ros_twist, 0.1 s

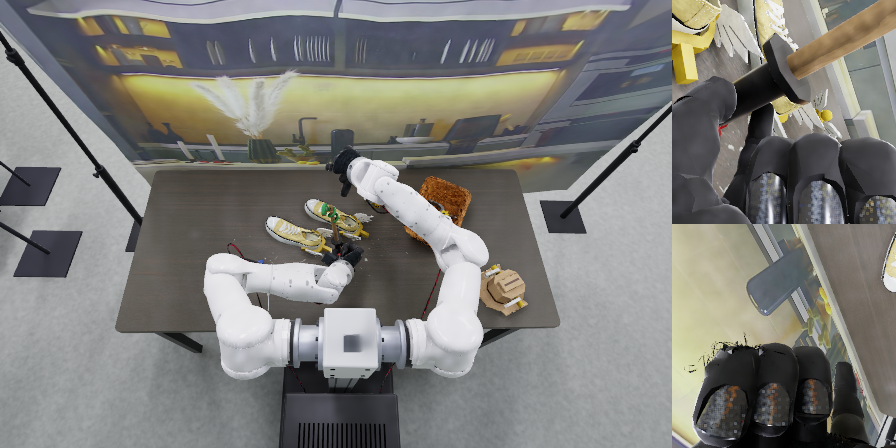R 526 -10 384, 4 0 -100, -89 -45 -4, 78, tips -40 -105 206, -28 -206 202, 2 -128 109, 15 -127 98, 24 -125 89. L 402 9 113, 55 53 -65, 63 -77 -10, 17, tips -9 146 188, -4 165 183, -18 123 105, -6 123 92, 0 126 80. Camera -151 42 1347, 47 -2 -88, 0 -100 2

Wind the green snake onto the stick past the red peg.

right_twist: {linear: {x: -0.007, y: -0.004, z: -0.019}, angular: {x: 0.00, y: 0.00, z: 0.00}}
right_gripper: {position: 0.080}
right_thumb: {thumb_x: 0.000, thumb_y: 0.000, thumb_z: 0.000}
right_index: {index_x: 0.000, index_y: 0.000, index_z: 0.000}
right_middle: {middle_x: 0.000, middle_y: 0.000, middle_z: 0.000}
right_ring: {ring_x: 0.000, ring_y: 0.000, ring_z: 0.000}
right_little: {little_x: 0.000, little_y: 0.000, little_z: 0.000}
left_twist: {linear: {x: 0.000, y: 0.000, z: 0.000}, angular: {x: 0.00, y: 0.00, z: 0.00}}
left_gripper: {position: 0.000}
left_thumb: {thumb_x: 0.000, thumb_y: 0.000, thumb_z: 0.000}
left_index: {index_x: 0.000, index_y: 0.000, index_z: 0.000}
left_middle: {middle_x: 0.000, middle_y: 0.000, middle_z: 0.000}
left_ring: {ring_x: 0.000, ring_y: 0.000, ring_z: 0.000}
left_little: {little_x: 0.000, little_y: 0.000, little_z: 0.000}
